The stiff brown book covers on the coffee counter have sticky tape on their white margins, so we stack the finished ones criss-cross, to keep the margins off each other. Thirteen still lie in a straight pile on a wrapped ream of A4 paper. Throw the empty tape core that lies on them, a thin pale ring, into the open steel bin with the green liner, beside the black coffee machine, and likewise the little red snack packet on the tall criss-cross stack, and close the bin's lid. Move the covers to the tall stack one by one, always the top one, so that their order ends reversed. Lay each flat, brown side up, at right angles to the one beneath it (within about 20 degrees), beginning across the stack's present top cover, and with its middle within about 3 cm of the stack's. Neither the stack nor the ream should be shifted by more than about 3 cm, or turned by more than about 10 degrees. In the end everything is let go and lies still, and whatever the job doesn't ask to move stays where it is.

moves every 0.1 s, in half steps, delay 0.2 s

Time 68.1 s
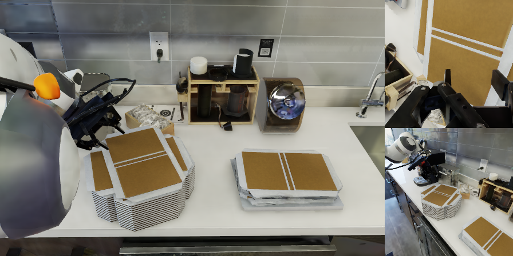C538 R454645421547582533434557451056e452548292

R632522484494418508500e653548431
R623526510495432507500
R626526536497440503500
R650530568496452501500
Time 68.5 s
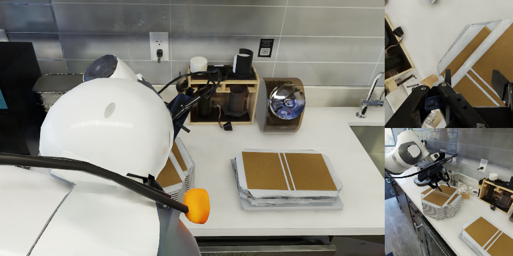C538 R487644418527584547459554427056e477552278

R674532587497464500500
R679534603497478500500
R677536613497488500500
R674540619496496501500
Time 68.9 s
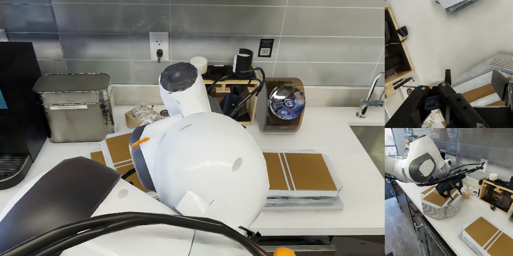C538 R511648424516585550473552419056e493561281

R672544620493500501500
R673548621494502502500
R676554624494502502500
R670558621494502502500e534638648
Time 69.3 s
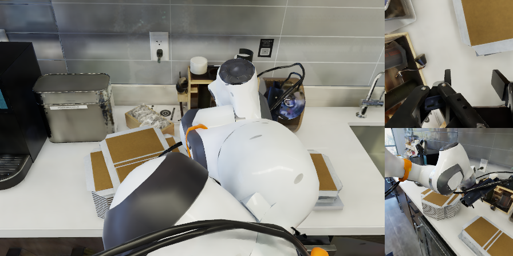C538 R538652439516585550473552419056e505574294

R664562616494502502500e514648658
R623572593
R584578570496498501500
R543578542
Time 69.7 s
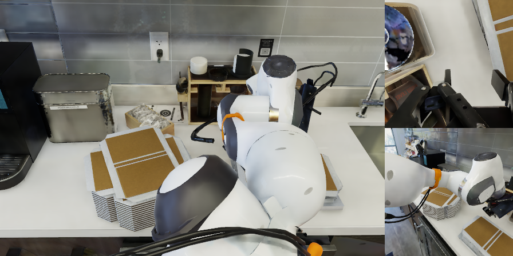C538 R564658453518586548469551420056e512590310

R521574522496496501500
R507558512496494498500
R502544509496494495500
R498526510496494495500
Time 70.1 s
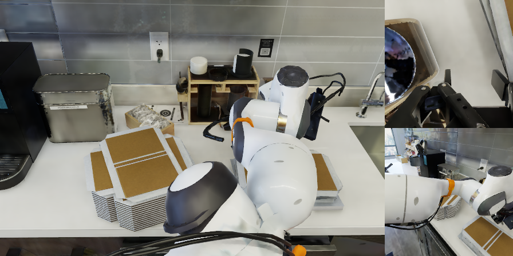C538 R571669458517586548466550420056e512602319

R496516511496494493500
R497510513496494493500
R496510511496494493500
R498510510496494493500
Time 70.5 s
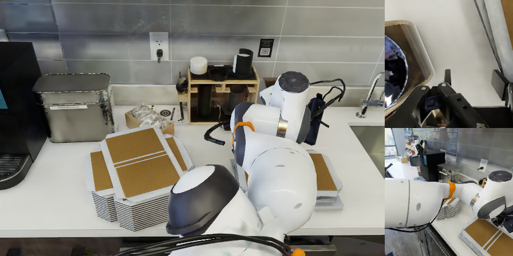C538 R572672458516587547466550420056e513604320

R499512508496494493500
R499508508498494494500
R499504506499496496500
hold
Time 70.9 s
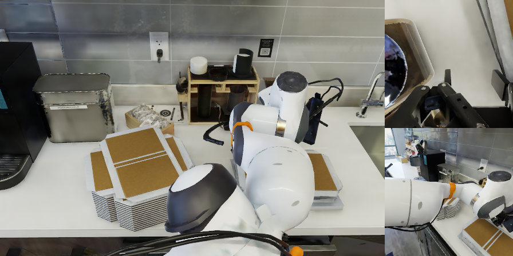C538 R572673459517587547468549419056e512605321

hold
hold
hold
hold
